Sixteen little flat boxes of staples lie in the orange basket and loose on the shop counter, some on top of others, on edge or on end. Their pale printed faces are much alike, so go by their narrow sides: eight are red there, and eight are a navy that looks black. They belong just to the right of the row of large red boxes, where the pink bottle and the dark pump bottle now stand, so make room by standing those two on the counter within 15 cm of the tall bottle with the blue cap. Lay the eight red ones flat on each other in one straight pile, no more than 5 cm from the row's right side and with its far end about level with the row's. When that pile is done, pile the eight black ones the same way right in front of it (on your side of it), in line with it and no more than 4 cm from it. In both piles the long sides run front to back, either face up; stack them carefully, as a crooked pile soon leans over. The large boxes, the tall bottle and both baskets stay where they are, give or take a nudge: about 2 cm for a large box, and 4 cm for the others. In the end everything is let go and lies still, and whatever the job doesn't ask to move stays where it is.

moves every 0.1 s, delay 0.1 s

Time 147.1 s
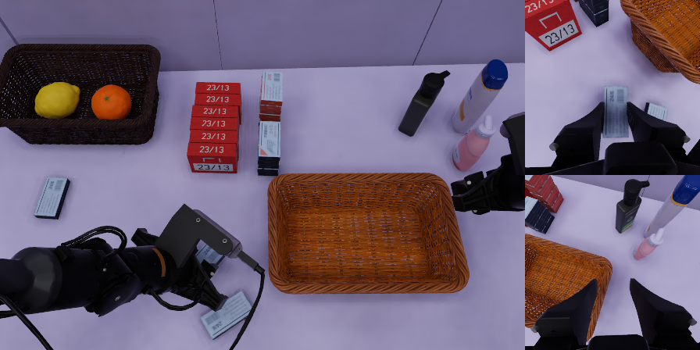C561 R579642320485586548595499531053 L479665299530589535580497439035

L529471559492476503500
L530473562495475506500
L530475566500475506500
L530476567503475505500
L531481563506478503500
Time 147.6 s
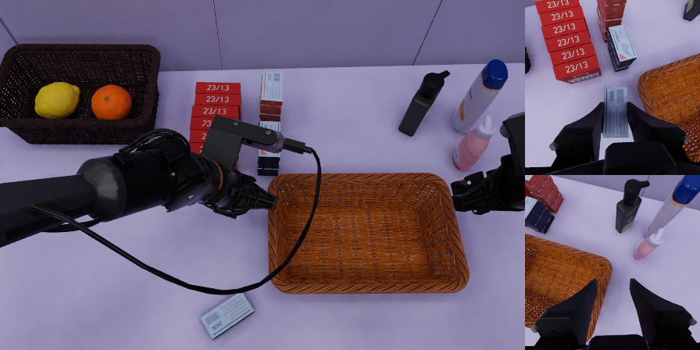C561 R579642320485586548595499531053 L492652325514592537595498469035

L530485560507480501500
L526494552507484499500
L523501545506487499500
L516512530504491500500
L510521519502494501500
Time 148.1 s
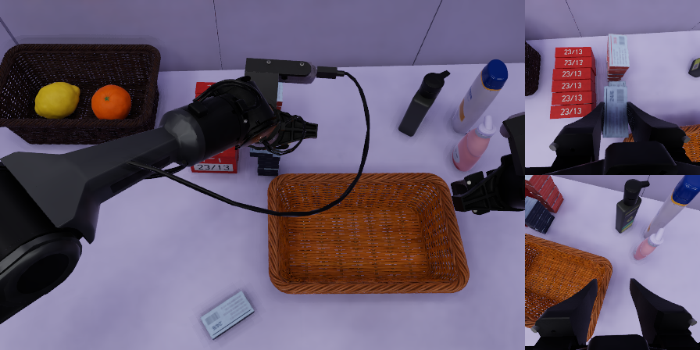C561 R579642320485586548595499531053 L502649347504588547600500492035

L505520509500496501500
L504515504
L504506502
L504501502
L504499502
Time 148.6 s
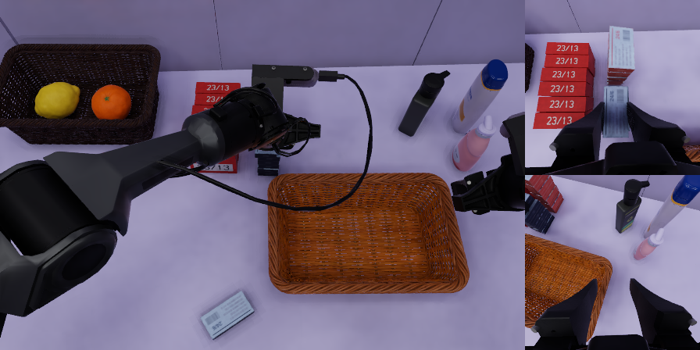C561 R579642320485586548595499531053 L503656350500589546600502496035

L504500502
L504500502
L504499502
L504499502
L503500501
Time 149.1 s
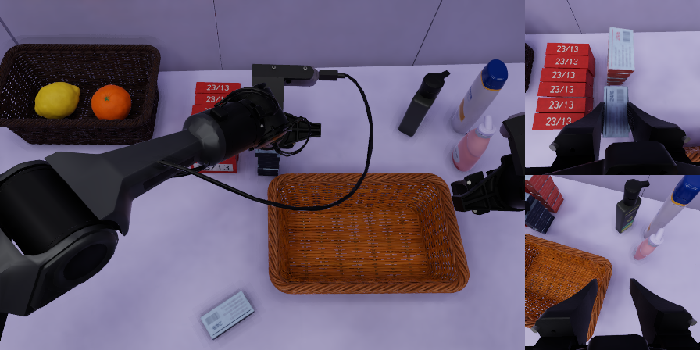C561 R579642320485586548595499531053 L503656350500588547600502497035

L502500500
hold
hold
R495499498500498500500 L500501500500500500520
R490498496501496500500 L499502500500500500520
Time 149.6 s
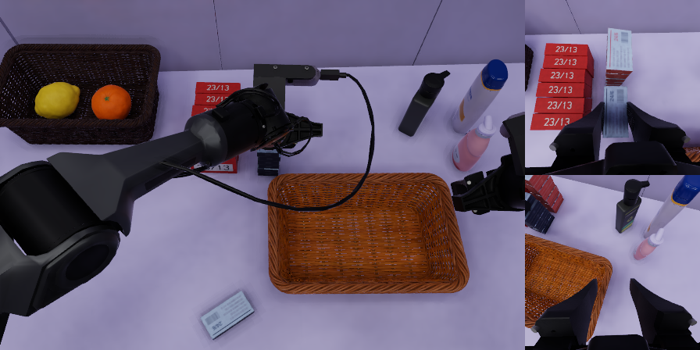C561 R579642320485586548595499531053 L504656350500588547600501497039

R476496493501490499500 L499503500500500500511
R464495490501484498500 L499503500
R446495487501475497500 L499497499
R434497484501468497500 L498492499
R424500482499461496500 L494478498502501500500
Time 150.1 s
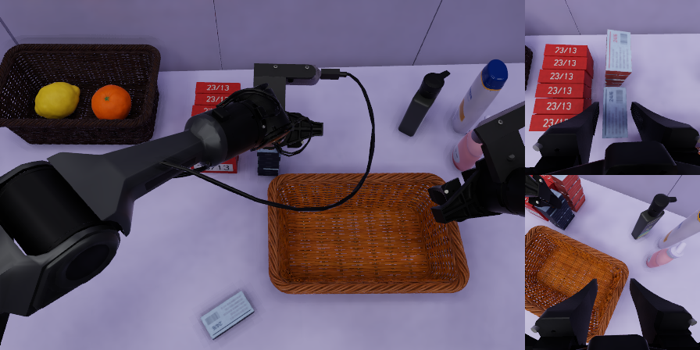C561 R567640318478585547588497548053 L504655351501588548600501497054

R420502481498457494500 L490465497505501500500
R420504479498455493500 L468461493508502503500
R421505480499454492500 L449464490510503506500
R423508476499454492500 L431478488511504508500
R424510472500454492500 L422488488511505509500
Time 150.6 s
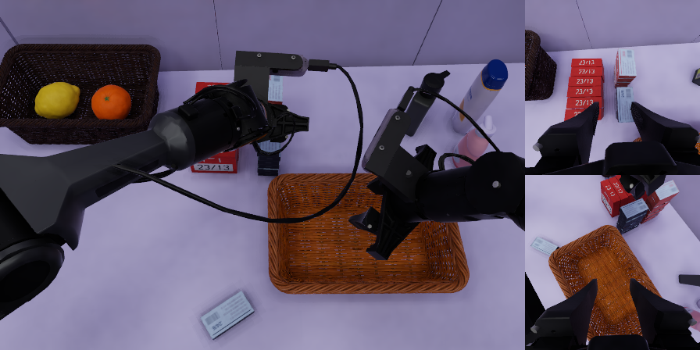C561 R534641309461588528545492589053 L495643347500583555600505493054

R426514466500455491500 L417499487510507508500
R428516461500455491500 L417505486508509507500
R433520455500457490500 L418510485505509505500
R437523451500458490500 L418513484502508503500
R446529449499462490500 L419517483498505500500
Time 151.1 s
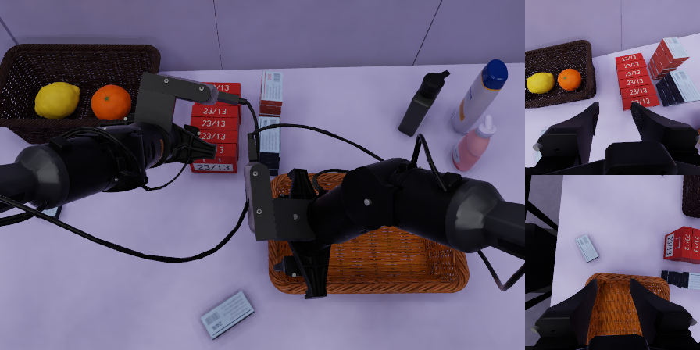C561 R503647294461592503484490598053 L461644342498576565597516484054

R452533450498465490500 L420520481494502498500
R467537462497474490500 L422523480491499497500
R478538473497481490500 L422525479490496495500
R489531485498489493500 L426528480490493495500
R495523494499494496500 L429529480491492495500
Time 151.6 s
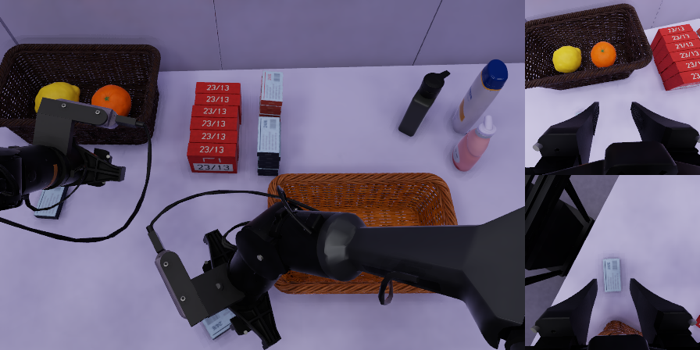C561 R488661278474596487448498585053 L428652336501582558598510484054

R498513498500497498500 L442531483491492495500
R497506500 L455532485491493495500
R497503500 L474528489492495496500
R497502500 L489522494494498498500
R497502500 L496512498497500499500
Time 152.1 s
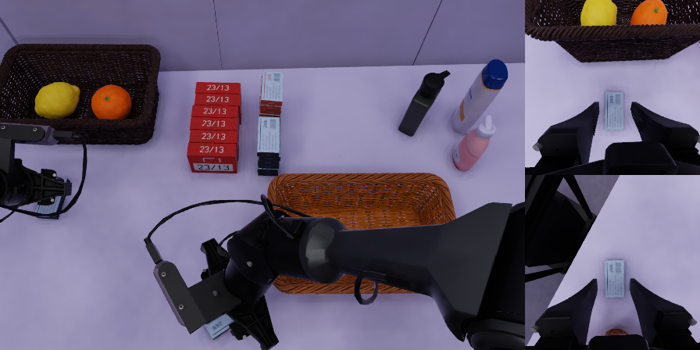C561 R488665277477596486446500584053 L408663330501588548600503493054

R498502499 L498506499
R498501500 L498502500
L498502499
L497501499
L497501499
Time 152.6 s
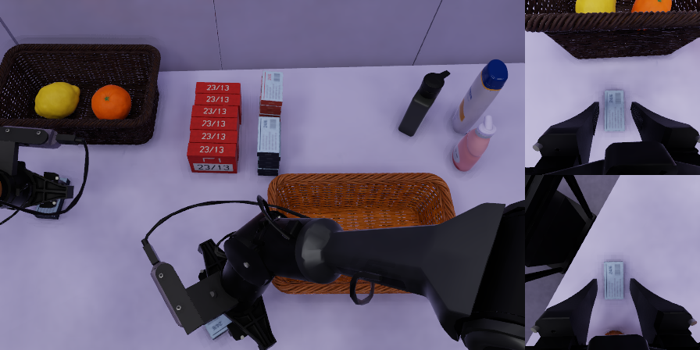C561 R487665277477596486445499584053 L408665330502588547600502492054

L498501499
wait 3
R500504499
R500508500
R500515500
R500520500
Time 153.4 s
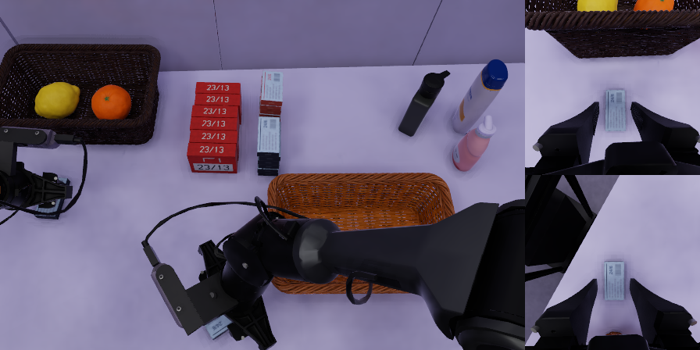C561 R487667277478597486445500583053 L408665330502589546600502492054

R500518500
R501515500
R502509499499501500494
R502506499499501500494
R503504499
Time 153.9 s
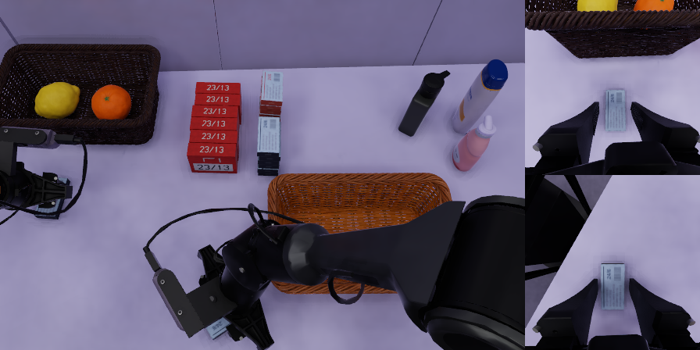C561 R486672277478597486444499583050 L408665330502589546600502492054

R503503500
R503502500500502500495
R503503500500502500495
R503502499500502500487
R502502500500501500489
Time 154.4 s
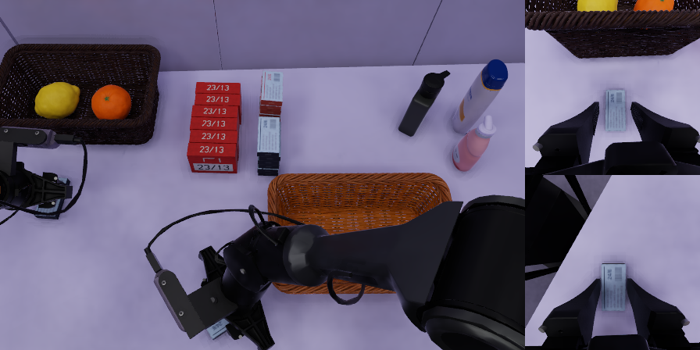C561 R487673277478597486444499583041 L408665330502589546600502492054

R500495500500501501494
R500489500501500502500
R500484500502500503500
R499479500502500504500
R498483501502500503500
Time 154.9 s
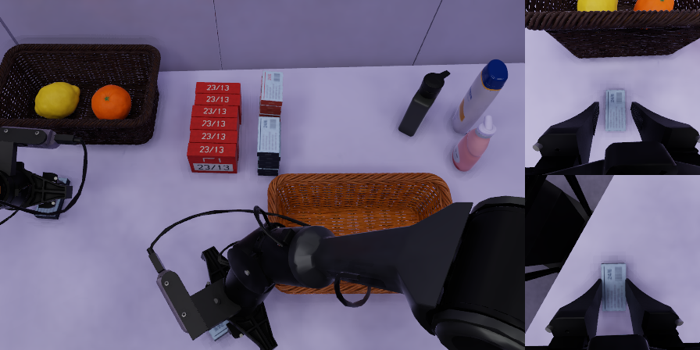C561 R487671276477596486445498583035 L408665330502589546600502492054

R498488501
R499493500
R500495500
R500495500
R500495500
R500496500
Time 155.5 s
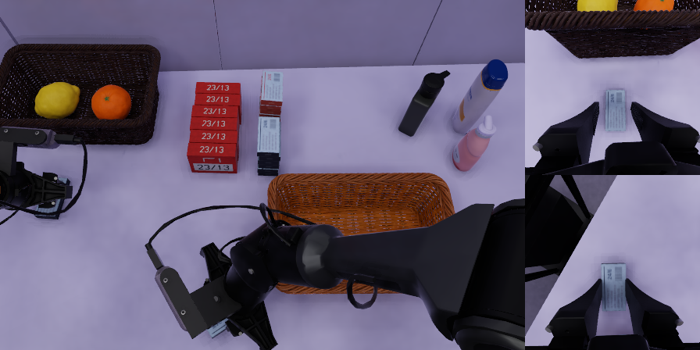C561 R487668277474596488445496584035 L408665330502589546600502492054

R500497500
hold
hold
hold
hold
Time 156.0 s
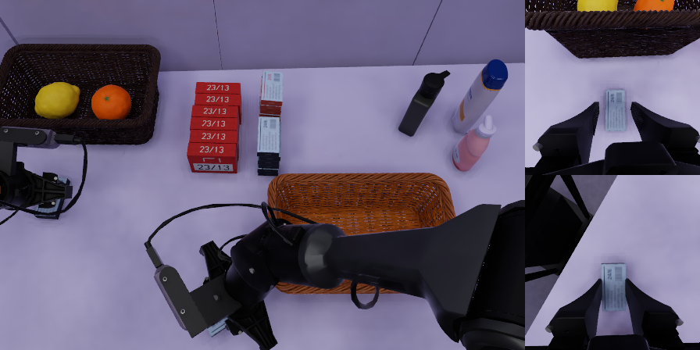C561 R487667277474596488445495583035 L408665330502589546600502492054

R501498506500503500500 L500504499
R502495511500506500500 L501508499498500500500
R501489524499514501500 L501515498496500500500
R500484536499521501500 L501520498495500500500
R496480550498530501500 L500517501496500501500
R493478558497537500500 L499512503
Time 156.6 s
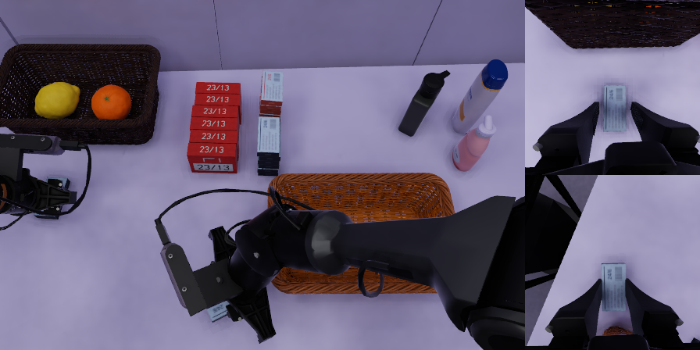C561 R487665283473596491459497591035 L408671328503591542600500492054

R493478561496543499500 L499505504500500502494
R495481560495546498500 L498501504500500501494
R498485557495547497500 L498500503500500501492
R500487555496547497500 L499500503500499501495
R503488554497547497500 L499500502500500501486
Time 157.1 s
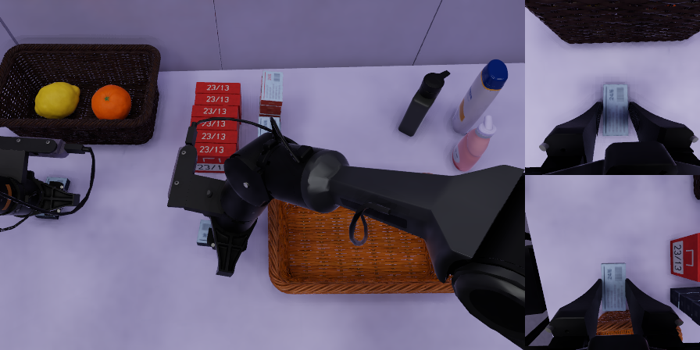C561 R485655306473596502517503599035 L408673329503591541600500492045

R506489553497547497500 L499499503501500501488
R511489552498548498500 L499494502502500501494
R514490551499548498500 L499489502503500502500
R519491550501548499500 L500484501504500502500
R523491550502547499500 L500480500505500502500
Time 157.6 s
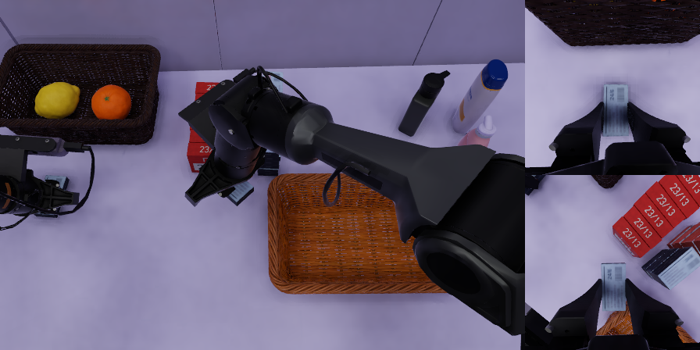C561 R488650327483597514574503567035 L408672330502591542600502492035

R528493547503545500500 L501486498503500501500
R530494545503542500500 L501492497
R531498540503537500500 L501497497
R531500537503532500500 L501498497
R525509528502524499500 L501498497
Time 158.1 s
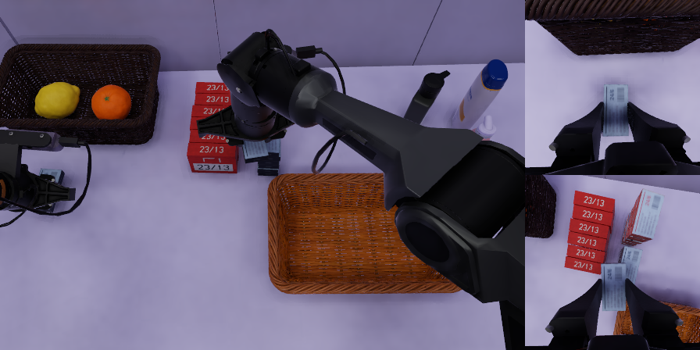C561 R498646344495597525599501514035 L407668330501589545600503493035

R518516521501517499500 L501498497
R510518513500509499500 L501499498
R504517508500504500500
R501510506
R499505506
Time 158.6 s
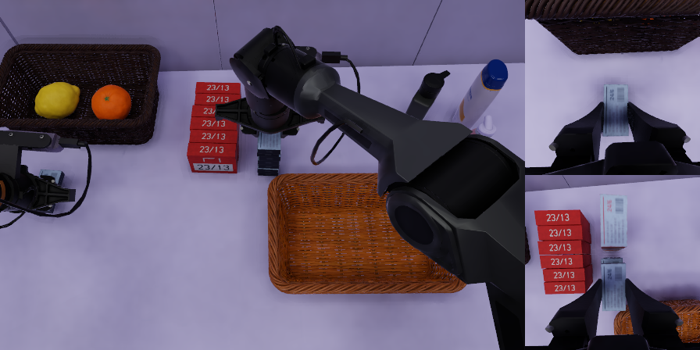C561 R504651349502597525600499496035 L408668329501589545600503493035

R500504505
R500505505
R500505505
R500505504
R500503504
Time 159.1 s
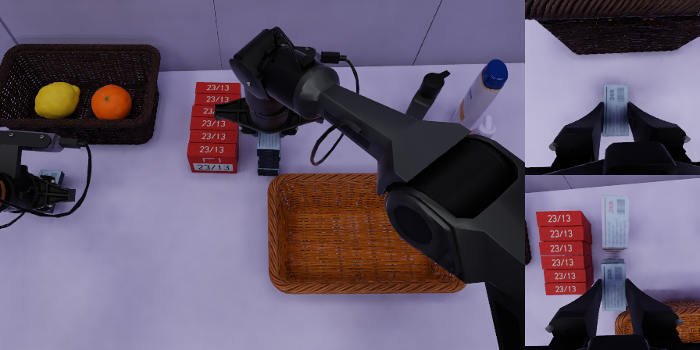C561 R504652350501597525600500496035 L408668329501589545600503493035

R501502503
R501501502
hold
hold
hold
R500500500500500500519 L501496500501499502500
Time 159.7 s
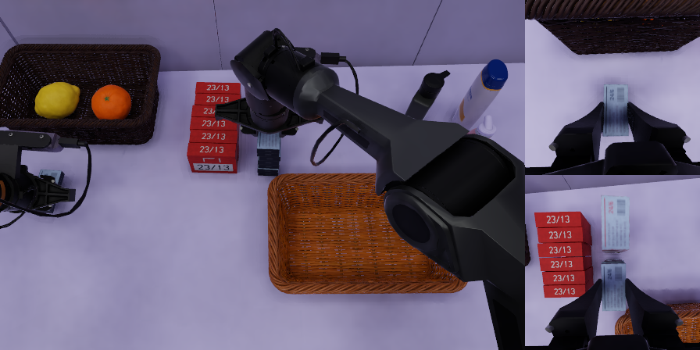C561 R504652350501597526600500496035 L408668329501589545600503493035

R500501500500500500519 L502492500501497503500
R500501500500500500511 L507480502503495507500
L511470503505493509500
R500496499 L525461506508494510500
R500490499 L537457508510495510500
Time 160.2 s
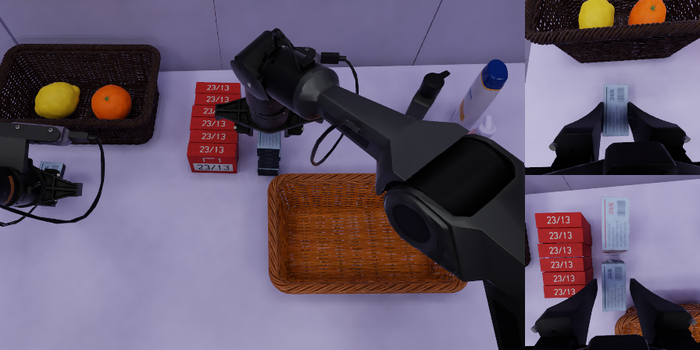C561 R504652351501597526600500496053 L412660330492587549599512496035

R502475498503498502500 L553460511509496508500
R503461497506496504500 L562463514507497505500
R515453487508491504500 L569468517503496502500
R525453480510488504500 L572473518500496500500
R536470472509485502500 L575482516496497498500
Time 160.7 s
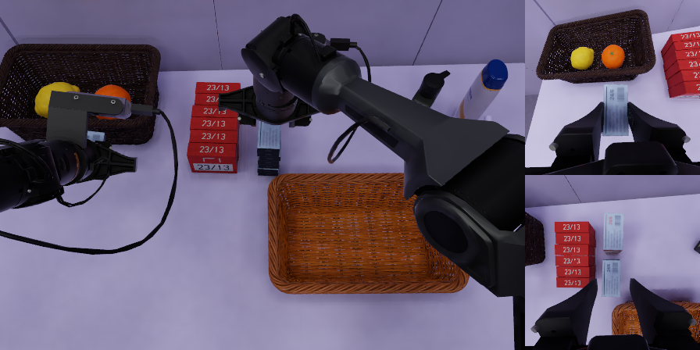C561 R507641349496595532600504501053 L436645336483580557598521500035

R542485468509484500500 L576489515494497496500
R546500464508483499500 L577493515493498494500
R548508462509483499500 L578495515492498493500
R550513461509485499500 L578499516492500492500
R550515461510486499500 L578501516493501491500
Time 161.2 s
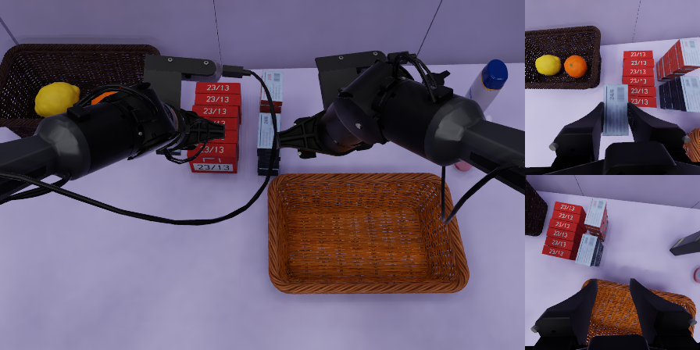C561 R526638334488591540598503521053 L468640342487586550599514502035

R545512465508491500500 L572504515495502492500
R539508470507494500500 L568506514496503492500
R527502479506497500500 L558508512498503493500
R518499485504498500500 L550510511499503494500
R509498492503499501500 L534514509499502496500
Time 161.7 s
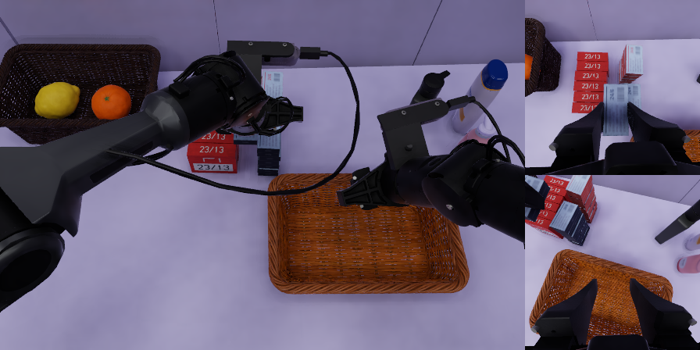C561 R543643321485587546595500530053 L497643347498590544600503498035

R504498496 L523518507
R500499498 L511516506
R499499498 L505513505
R499499498 L504505505
R499499498 L504500506
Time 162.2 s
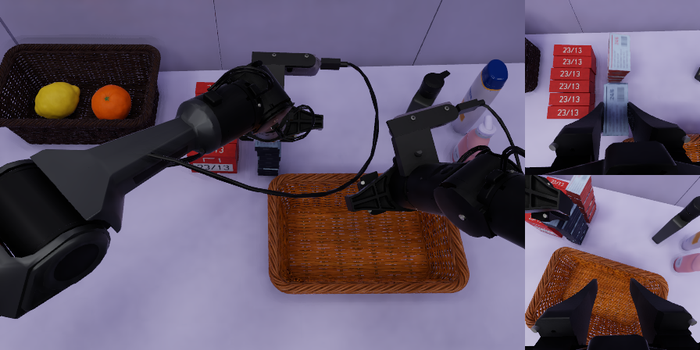C561 R545642320485586548595500531053 L503650348500591542600502497035

L503501505
L503500505
L503500505
L503501505
L502500504
